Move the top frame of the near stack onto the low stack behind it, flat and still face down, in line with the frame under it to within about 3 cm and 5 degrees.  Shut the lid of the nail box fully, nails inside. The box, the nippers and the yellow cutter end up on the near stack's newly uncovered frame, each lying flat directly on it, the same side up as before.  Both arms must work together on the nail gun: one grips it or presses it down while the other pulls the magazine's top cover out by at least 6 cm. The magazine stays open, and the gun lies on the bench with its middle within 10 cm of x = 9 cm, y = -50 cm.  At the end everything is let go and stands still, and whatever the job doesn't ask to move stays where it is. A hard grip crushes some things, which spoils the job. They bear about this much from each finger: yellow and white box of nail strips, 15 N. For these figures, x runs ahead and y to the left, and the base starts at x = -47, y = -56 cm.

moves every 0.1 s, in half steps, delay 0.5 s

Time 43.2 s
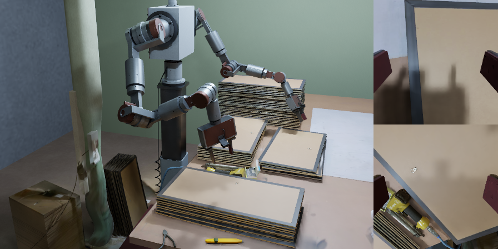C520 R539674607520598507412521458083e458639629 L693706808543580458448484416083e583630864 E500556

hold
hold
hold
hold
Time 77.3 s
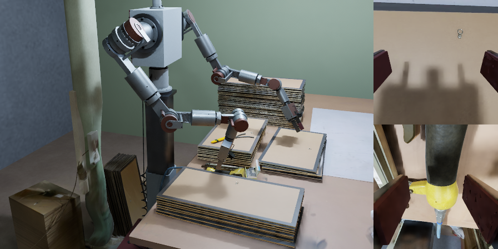C520 R547720679477595522466513407046e485644645 L675705764543580459448484416083e565630819 E500556

L375478376498508528500e484510463
L358472373501508531500e484508457
L342464377505508530500e481508453
L328456386508506531500e479508452
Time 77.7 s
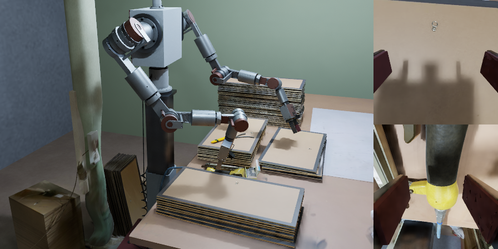C520 R547720679477595522466513407046e485644645 L665704752534583456449477417083e564631816 E500556

L320452399511506530500e476508449
L316444413514506525500e475506447
L315438430515506522500e473504448
L321434449519506519500e473502446
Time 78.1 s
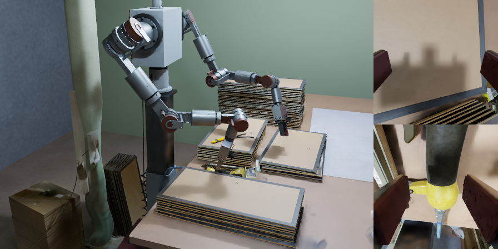C520 R547720679477595522466513407046e485644645 L637699726513588455452466419083e560632808 E500556

L330430467519504515500e473500446
L344430484520502511500e472500450
L361432497519502507500e472498452
L378434507518502503500e472496456
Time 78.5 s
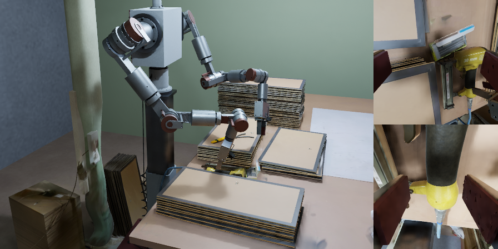C520 R547720679477595522466513407046e485644645 L599688706493593463458464417083e556634798 E500556

L395440514515500500500e475496460
L413446517511500496500e477496465
L430454518511500495500e480496469
L448462516509498495500e483494474
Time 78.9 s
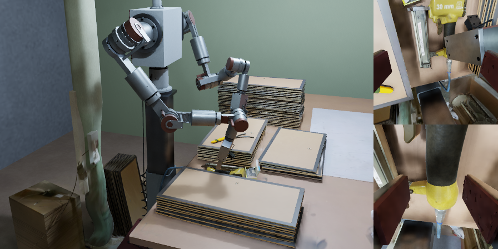C520 R547720679477595522466513407046e485644645 L564673701483596478460472413083e550634787 E500556

L464474513e488496483
L480486508502500499500e493498492
L492494502e498498494
hold
